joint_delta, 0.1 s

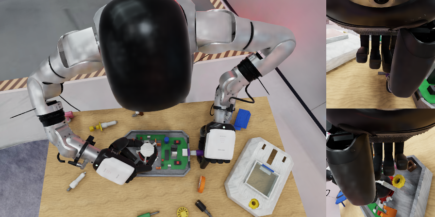R joints -32 -61 13 13 -2 -42 19, 154 -44 236, -52 68 -51, 80 61 -1, 44, tips 5 83 206, -10 178 199, -14 78 131, -32 80 122, -51 87 115. L joints -28 73 -48 -32 17 36 34, 180 143 194, -15 -49 -86, -96 29 0, 19, tips -58 -99 196, -70 -163 185, -50 -79 119, -66 -79 108, -83 -84 96. Camera 295 -6 895, -39 5 -92, 13 99 0

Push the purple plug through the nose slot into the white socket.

R500500500500500500500476t500499500i500499500m500500500r500500500 L500499497489504508497481t500500500i500500500r500500500l500500500
